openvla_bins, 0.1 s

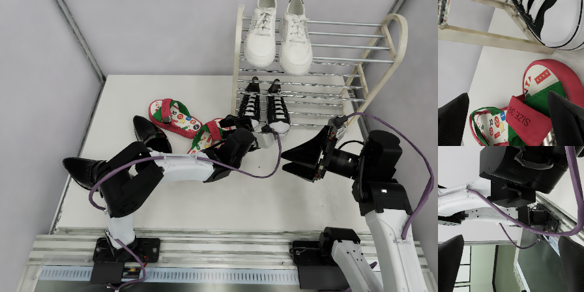R 173 35 632, -87 -31 38, 25 38 89, 87. L 53 -68 867, 27 -63 73, 37 77 53, 71. Camera 861, -1 -51 -86

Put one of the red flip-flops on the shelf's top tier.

128 128 128 128 128 128 255 122 129 125 120 138 121 200
